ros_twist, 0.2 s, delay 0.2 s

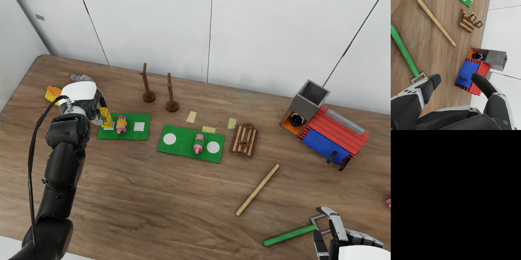R 328 -260 173, 73 19 -65, 64 14 76, 44, tips -10 123 180, -8 188 174, -12 129 110, -34 125 105, -51 127 109. L 527 311 66, 4 -25 -97, 98 18 0, 27, tips 53 132 170, 48 181 163, 41 132 105, 62 129 97, 78 128 96. Camera 169 -42 764, 46 10 -88, 22 -98 0

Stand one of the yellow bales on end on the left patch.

right_twist: {linear: {x: 0.000, y: 0.000, z: 0.000}, angular: {x: 0.00, y: 0.00, z: 0.00}}
right_gripper: {position: 0.050}
right_thumb: {thumb_x: 0.000, thumb_y: 0.000, thumb_z: 0.000}
right_index: {index_x: 0.000, index_y: 0.000, index_z: 0.000}
right_middle: {middle_x: 0.000, middle_y: 0.000, middle_z: 0.000}
right_ring: {ring_x: 0.000, ring_y: 0.000, ring_z: 0.000}
right_little: {little_x: 0.000, little_y: 0.000, little_z: 0.000}
left_twist: {linear: {x: 0.004, y: -0.008, z: -0.014}, angular: {x: -0.08, y: 0.00, z: -0.02}}
left_gripper: {position: 0.015}
left_thumb: {thumb_x: 0.000, thumb_y: 0.000, thumb_z: 0.000}
left_index: {index_x: 0.000, index_y: 0.000, index_z: 0.000}
left_middle: {middle_x: 0.000, middle_y: 0.000, middle_z: 0.000}
left_ring: {ring_x: 0.000, ring_y: 0.000, ring_z: 0.000}
left_little: {little_x: 0.000, little_y: 0.000, little_z: 0.000}
